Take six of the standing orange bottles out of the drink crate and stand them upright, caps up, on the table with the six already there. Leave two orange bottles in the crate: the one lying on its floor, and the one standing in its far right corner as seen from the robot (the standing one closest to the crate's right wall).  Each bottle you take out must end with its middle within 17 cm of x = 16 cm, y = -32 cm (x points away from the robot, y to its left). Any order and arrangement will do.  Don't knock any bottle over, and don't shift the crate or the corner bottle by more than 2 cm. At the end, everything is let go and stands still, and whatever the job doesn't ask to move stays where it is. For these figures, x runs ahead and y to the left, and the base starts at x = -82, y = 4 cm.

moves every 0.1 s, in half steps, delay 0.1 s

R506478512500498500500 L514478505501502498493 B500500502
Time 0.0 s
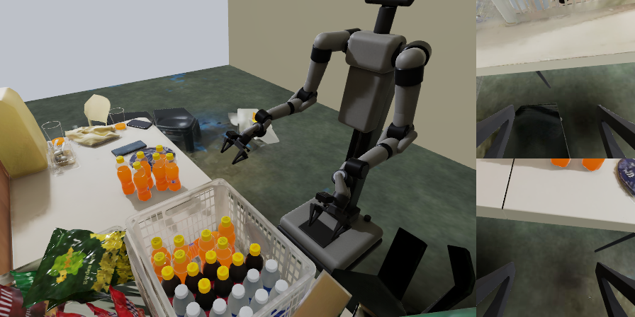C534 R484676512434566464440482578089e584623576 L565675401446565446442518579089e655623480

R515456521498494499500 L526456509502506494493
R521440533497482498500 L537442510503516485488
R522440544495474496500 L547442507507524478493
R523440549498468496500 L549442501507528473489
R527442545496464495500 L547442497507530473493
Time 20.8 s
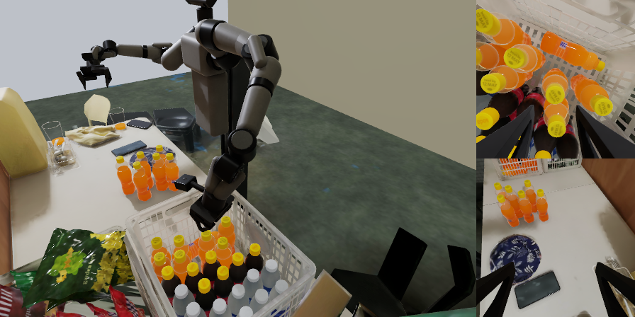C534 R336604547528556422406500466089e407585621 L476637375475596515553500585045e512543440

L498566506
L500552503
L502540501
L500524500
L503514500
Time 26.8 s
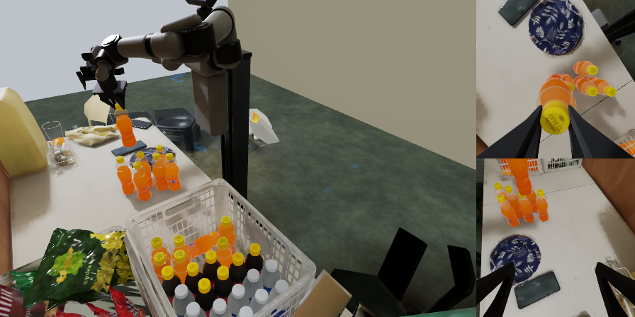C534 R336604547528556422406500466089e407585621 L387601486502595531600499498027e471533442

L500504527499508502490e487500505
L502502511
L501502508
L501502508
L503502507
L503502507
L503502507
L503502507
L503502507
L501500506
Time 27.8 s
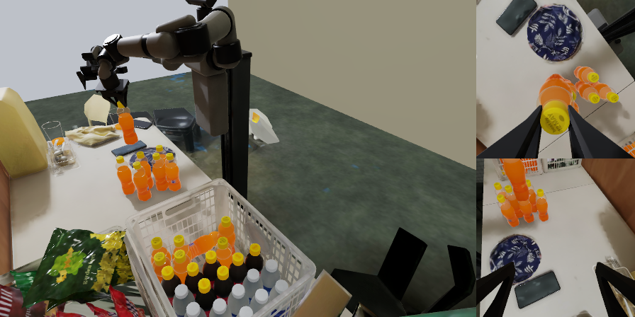C534 R336604548528556422406500467089e407585621 L387601491503595531600499494027e468533443

L500500503
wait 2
L504526508
L505550513
L510566514
L507570515
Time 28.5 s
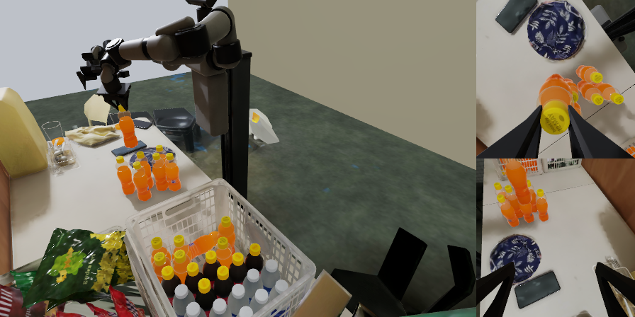C534 R336604548528556422406500467089e407585621 L387607492502596529600500494027e467535443

L503570510
L499570504
L500570500
L500570500
L500572503
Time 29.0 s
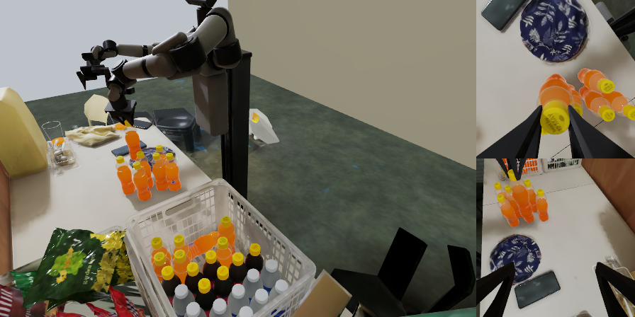C534 R336604548528556422406500467089e407585621 L388624493502596529600500494027e463543442

L502572504
L501572506
L501570506
L501570506
L501570506
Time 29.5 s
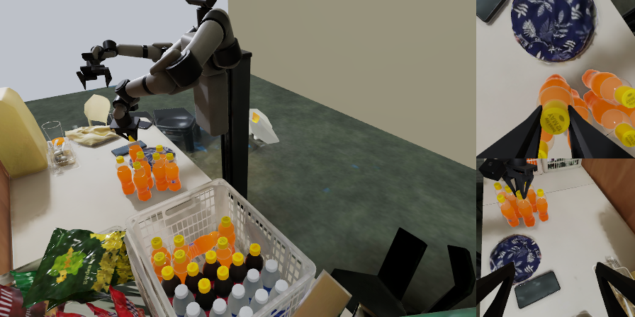C534 R336604548528556422406500467089e407585621 L388641493502596529600500494027e460553442

L501556506
L503544507
L501526506
L499516504
L500512500500500500519
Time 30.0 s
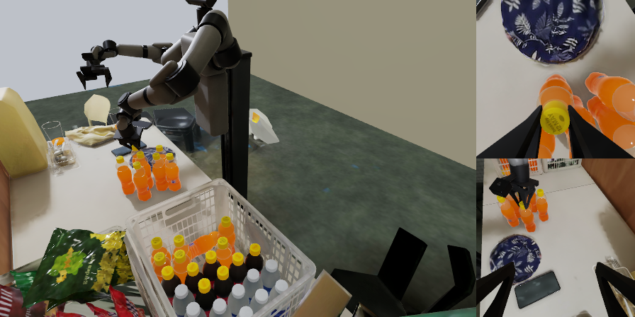C534 R336604548528556422406500467089e407585621 L389651494503596529600499493027e458559443

L500510500500500500519
L500508500500500500517
L502506501
L502506501
L503506500
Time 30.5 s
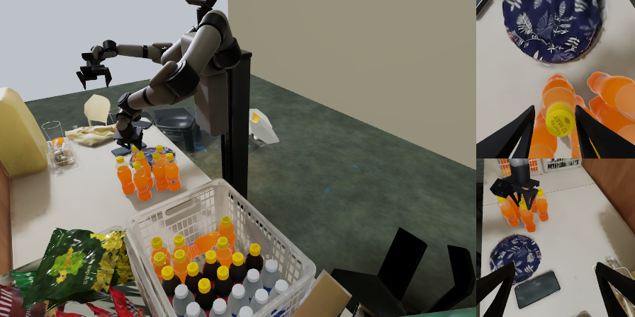C534 R336604548528556422406500467089e407585621 L388651494502596529600500493044e458559443

L503506500
L503484500
L503462500
L509442494
L507436480
L517436458
L524434448
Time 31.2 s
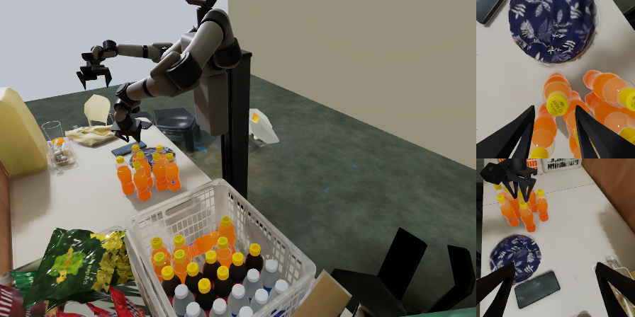C534 R336604548528556422406500467089e407585621 L389640492502596529600500492044e461552442

L530424436
L532416427
L534412424
L534414424
L522448454
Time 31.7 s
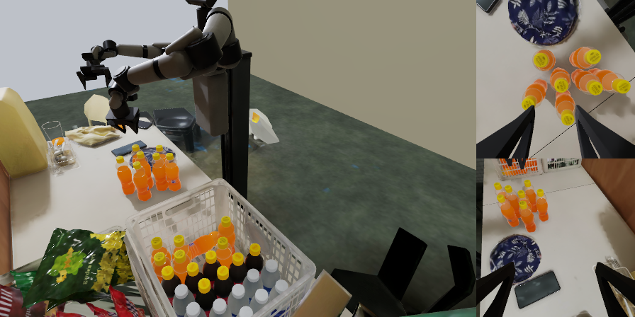C534 R336604548528556422406500467089e407585621 L396621476502596529600500492044e475539440

L509482484
L505504506
L506504509
L505504506
L503502502
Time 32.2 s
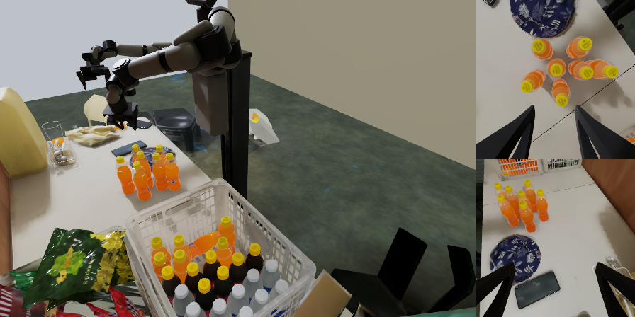C534 R336604547528556422406500466089e407585621 L397615471501596529600501494044e481535440

L503502502
L503502502
L503502502
L503502502
L502502501
L502502501
L503502500
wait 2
L501504481501490498500e506502499
L501510430504462498500e521502498
L507520351505424496500e542500496
L534530260502388494500e566498497
L585532208499366492500e579496499
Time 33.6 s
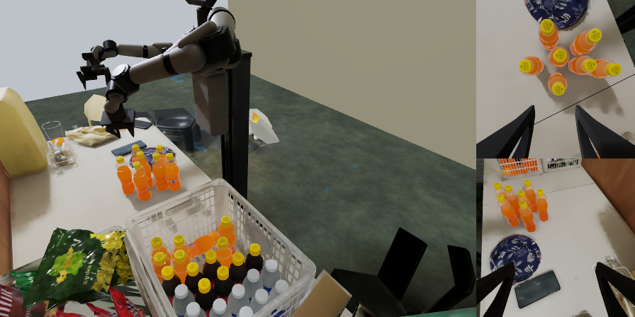C534 R336604548528556422406500467089e407585621 L399618455494594533597497526044e485535439

L568518311497414493500e552498502
L614516304496410492500e555494504
L675512276496382492500e565492511
L659512309491406489500e554492511
L701502330491408484500e557490516
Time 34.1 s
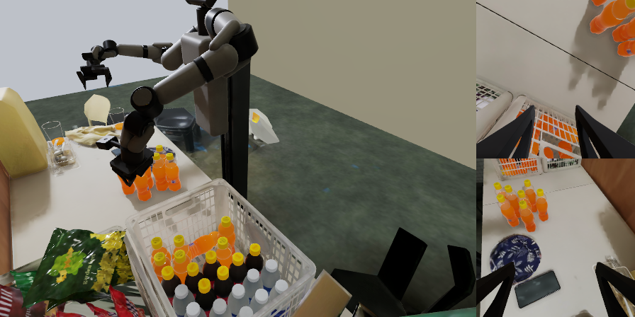C534 R336604548528556422406500467089e407585621 L427624400477596515535493593044e500534440

L721494361495400487500e552490517
L686494389492424487500e541490514
L693484416492432487500e542488520
L658484451497438491500e531492514
L646484456495448489500e525492513
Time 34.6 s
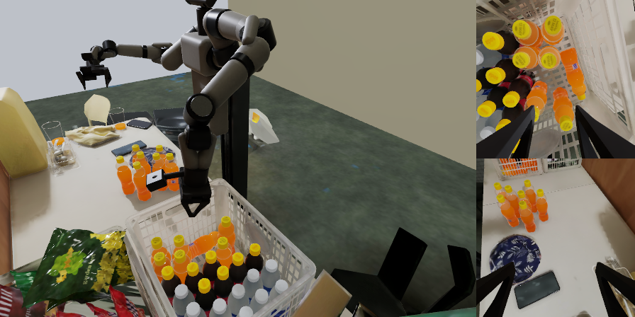C534 R336604547528556422406500466089e407585621 L471623374482598498469496595044e511532444

L583488475496474495500e514494508
L517496493498494499500
L493498500
L497496498
L501494496
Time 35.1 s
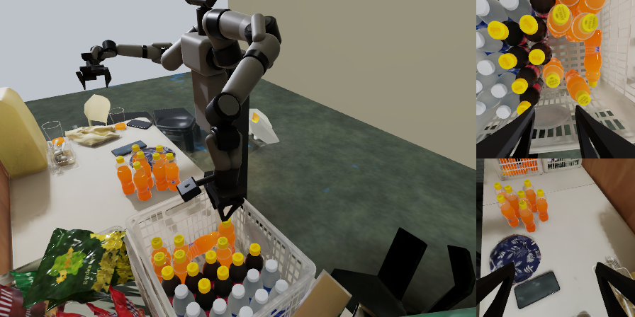C534 R336604547528556422406500466089e407585621 L486621369486599494453499588044e514531446

L502496497
L502496497
L502496497
L502496497
L502496497
L502496497
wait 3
L502522497
L505546493
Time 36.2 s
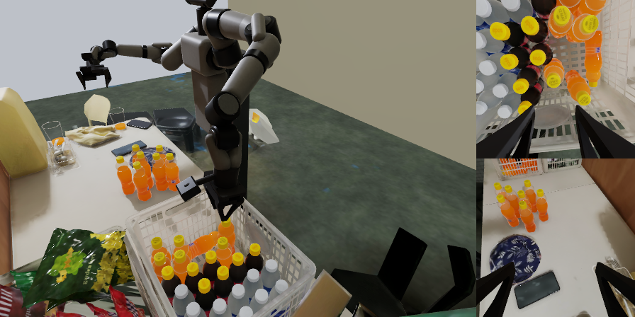C534 R336604547528556422406500466089e407585621 L486621369486599493453500588044e514532445

L502566497
L503572500
L500570500
L502570501501498498500
L502568501
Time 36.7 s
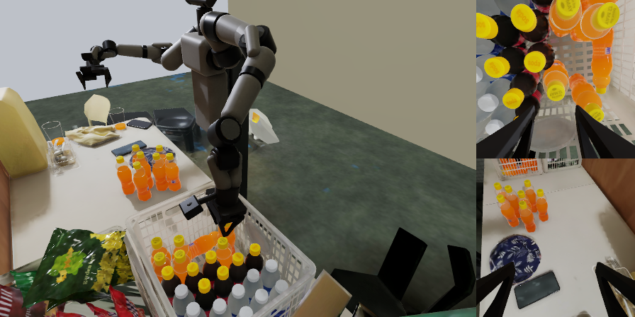C534 R336604547528556422406500466089e407585621 L487635368487599493452500588044e510537442

L498566499
L498554499
L500544500
L500526497
L500514497
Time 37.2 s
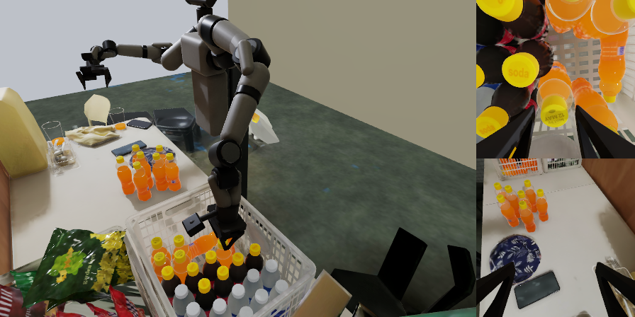C534 R336604547528556422406500466089e407585621 L487648369488599494452500588044e506544439

L498504496499498502460
L498502496499498502460
L500502497499500502471
L500502497499500502474
L500500497499500502474
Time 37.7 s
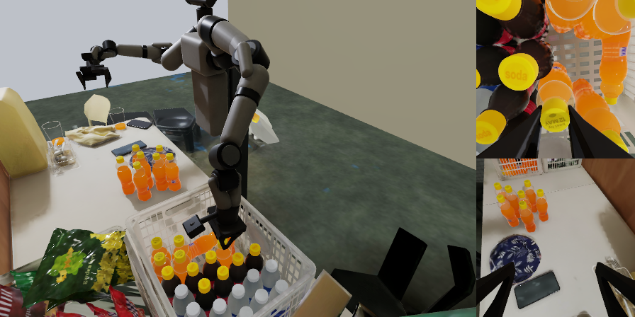C534 R336604547528556422406500466089e407585621 L487649369488599493452500588027e506544439

L500500497499500502474
L501482498
L503462500
L500426500
L508396496
L509378491
L502374490496502502490
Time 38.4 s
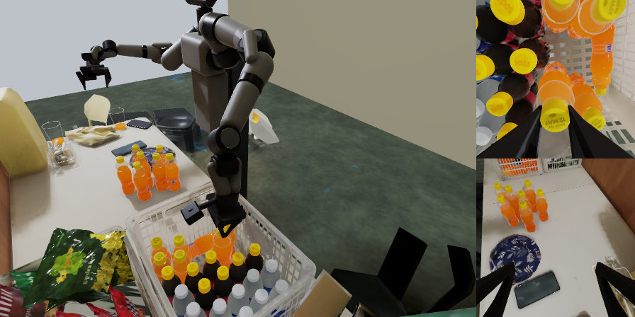C534 R336604547528556422406500466089e407585621 L487636370488599494452499588027e510538442

L499376492498512503490
L499378494499522502490
L500382497499526502490
L498386499498526503490
L490396508498526503490
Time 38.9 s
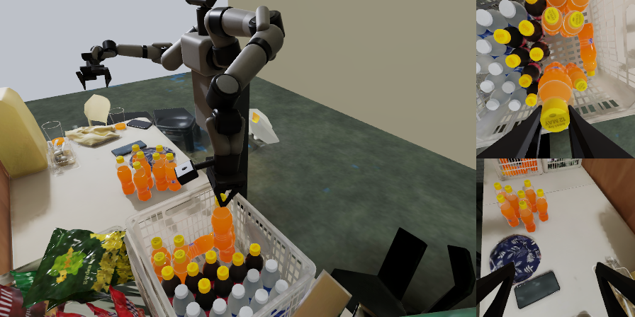C534 R336604547528556422406500466089e407585621 L487609370487599497466498594027e517527450

L480402515496526502490
L468406529496528502490
L462410540498528503490
L459410552498524503490
L457410558498522503490
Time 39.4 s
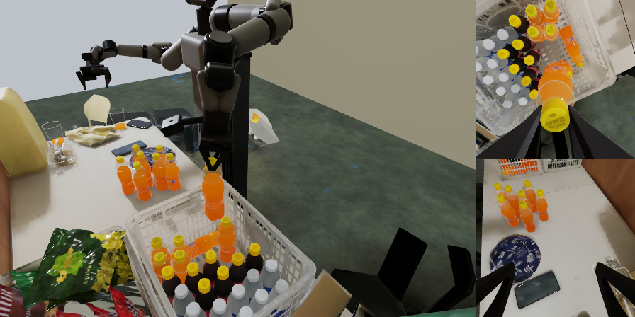C534 R336604547528556422406500466089e407585621 L481587378486599500489498599027e524522457

L473442535498512503490
L494474508
L506494495
L505498496
L505498496
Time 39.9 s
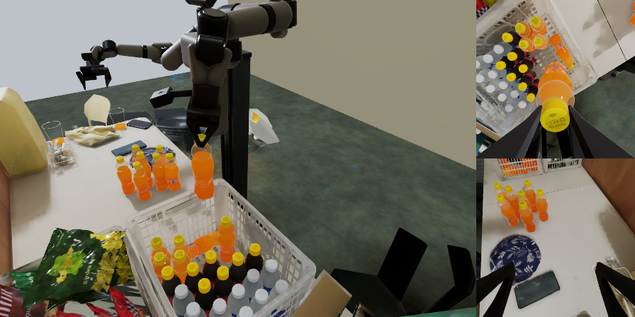C534 R336604547528556422406500466089e407585621 L476578384485599501497498600027e526520460

L503496495
L503498495
L503498495
L505496496
L503496495
L503496495
L502496497
L503496495
L487498498498504499490e493500495
L446504504498518496490e478500482
L388512517496536495490e455500466
L323520539496556495490e429500452
L279530569496570495490e407504444
L263538600498578496490e390508444
L263542634500582497490e383514451
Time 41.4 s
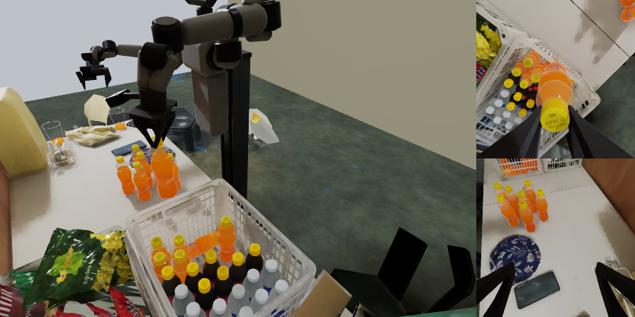C534 R336604547528556422406500466089e406585621 L443584393490599504534499594027e512521452

L277546663502582501490e378518461
L300544682503580502490e380522472
L338538684505572503490e389522483
L375528671505562506490e407520493
L411518640505548506490e430516499
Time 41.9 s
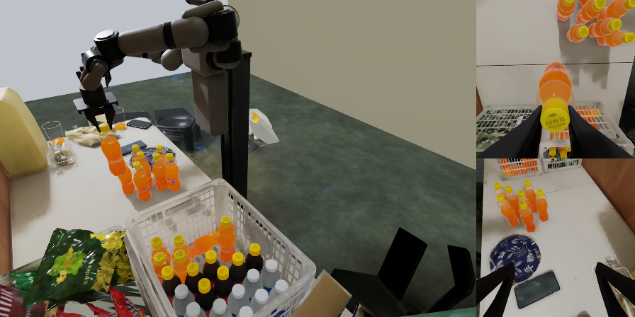C534 R336604547528556422406500466089e407585621 L395595435495599512585498553027e485525444

L449506584502528504490e456512501
L477498533500512503490e483506500
L492494504
L496494495
L496494495
